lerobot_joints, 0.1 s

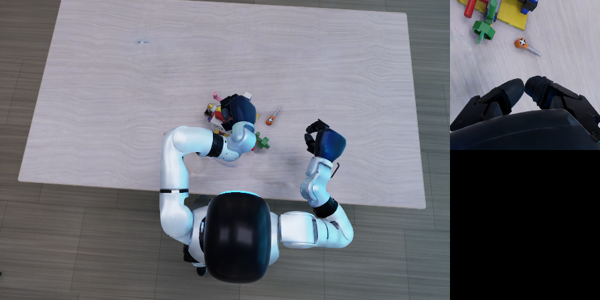R joints -5 -51 6 -48 -28 63 -6, 281 -229 189, 49 31 -81, 87 -25 43, 0, tips -14 87 123, -12 93 121, -51 51 54. L joints -110 25 -106 -10 54 74 -74, 312 31 218, 13 63 -77, 89 -42 -19, 11, tips 0 73 125, 1 91 129, 43 43 56. Camera 31 27 996, 23 1 -97, 3 -100 0
{"right_j1.pos": -5.2, "right_j2.pos": -51.1, "right_j3.pos": 6.1, "right_j4.pos": -48.3, "right_j5.pos": -27.6, "right_j6.pos": 63.0, "right_j7.pos": -5.6, "right_grip.pos": 0, "right_thumb_x.pos": -13.7, "right_thumb_y.pos": 87.2, "right_thumb_z.pos": 123.0, "right_index_x.pos": -12.2, "right_index_y.pos": 93.2, "right_index_z.pos": 121.4, "right_middle_x.pos": -51.3, "right_middle_y.pos": 50.9, "right_middle_z.pos": 53.5, "left_j1.pos": -109.5, "left_j2.pos": 25.3, "left_j3.pos": -106.3, "left_j4.pos": -10.4, "left_j5.pos": 53.5, "left_j6.pos": 73.5, "left_j7.pos": -73.6, "left_grip.pos": 12, "left_thumb_x.pos": 0.4, "left_thumb_y.pos": 72.8, "left_thumb_z.pos": 124.6, "left_index_x.pos": 1.4, "left_index_y.pos": 90.5, "left_index_z.pos": 128.7, "left_middle_x.pos": 42.7, "left_middle_y.pos": 42.5, "left_middle_z.pos": 56.4}

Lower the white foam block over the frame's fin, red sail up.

{"right_j1.pos": -5.2, "right_j2.pos": -51.1, "right_j3.pos": 6.1, "right_j4.pos": -48.3, "right_j5.pos": -27.6, "right_j6.pos": 63.0, "right_j7.pos": -5.6, "right_grip.pos": 0, "right_thumb_x.pos": -13.6, "right_thumb_y.pos": 87.9, "right_thumb_z.pos": 122.5, "right_index_x.pos": -12.3, "right_index_y.pos": 93.8, "right_index_z.pos": 121.6, "right_middle_x.pos": -51.3, "right_middle_y.pos": 50.9, "right_middle_z.pos": 53.4, "left_j1.pos": -106.6, "left_j2.pos": 13.7, "left_j3.pos": -112.7, "left_j4.pos": 1.8, "left_j5.pos": 59.0, "left_j6.pos": 79.3, "left_j7.pos": -72.8, "left_grip.pos": 0, "left_thumb_x.pos": 0.6, "left_thumb_y.pos": 72.1, "left_thumb_z.pos": 124.8, "left_index_x.pos": 1.5, "left_index_y.pos": 90.8, "left_index_z.pos": 128.8, "left_middle_x.pos": 42.7, "left_middle_y.pos": 42.5, "left_middle_z.pos": 56.3}
